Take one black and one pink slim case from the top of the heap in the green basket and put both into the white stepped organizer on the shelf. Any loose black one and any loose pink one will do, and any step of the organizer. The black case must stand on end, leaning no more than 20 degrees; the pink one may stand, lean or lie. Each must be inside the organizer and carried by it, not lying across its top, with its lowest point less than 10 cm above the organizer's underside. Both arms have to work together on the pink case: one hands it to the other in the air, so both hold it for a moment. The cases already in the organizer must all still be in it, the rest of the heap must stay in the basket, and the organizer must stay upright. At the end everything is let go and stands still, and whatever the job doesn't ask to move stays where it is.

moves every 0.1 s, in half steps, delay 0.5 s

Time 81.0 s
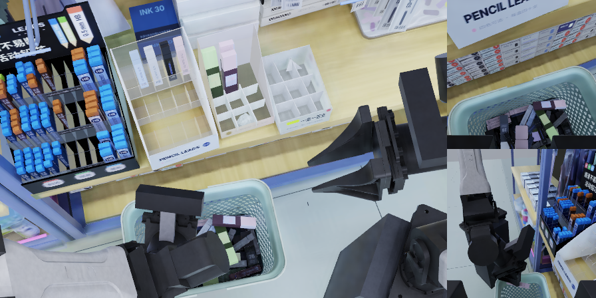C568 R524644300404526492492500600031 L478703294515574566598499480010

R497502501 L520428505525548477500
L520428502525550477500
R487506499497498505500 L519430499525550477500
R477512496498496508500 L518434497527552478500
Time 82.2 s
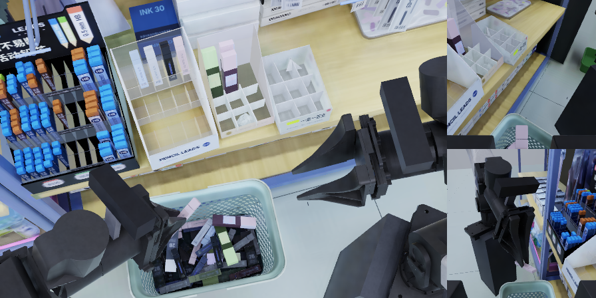C568 R517649298403520486486502599031 L483672296576537554561488422010

R480488502504500514500 L516456481518534485500
R486494496504498509500 L512458488515528486500
R489500491500496507500 L510458492515524486500
R492508490 L510460494514520487500
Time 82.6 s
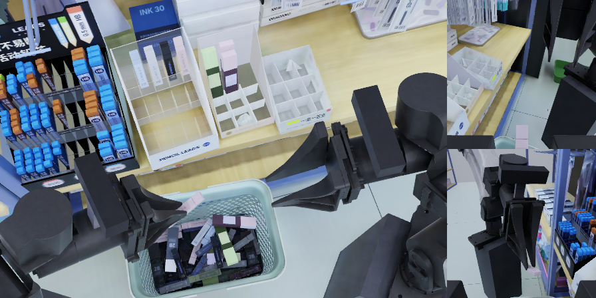C568 R510652298402512481482503598031 L484665296588526539543491410010

R496510491 L509458496514518487500
R497512489 L510458499514518487500
R500510488 L508460502513514489500
R500512488 L507468504510510492500
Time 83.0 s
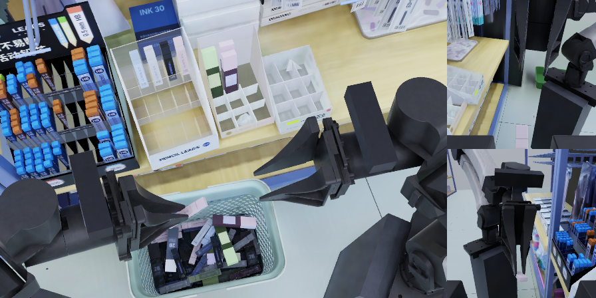C568 R507650299402507482482499598031 L485662294594519528530493405010

R501514487495498497500 L506472501509506493500
R502512489 L505478503507504495500
R501508494 L502480504507502495500
R502504497 L503480506507500495500
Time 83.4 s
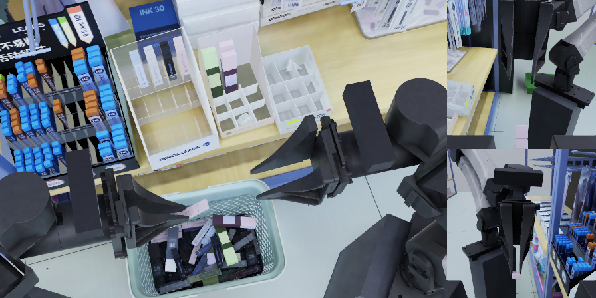C568 R507649300402505482482499598031 L485659294597515521522495403010

R502504497 L503482506507500495500
L503482506505500496500
L501488505
L501494503
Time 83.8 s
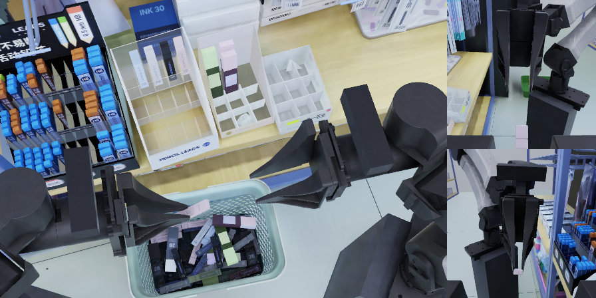C568 R506651298402506481481500598031 L486658293597514519519496402010

hold
hold
hold
hold
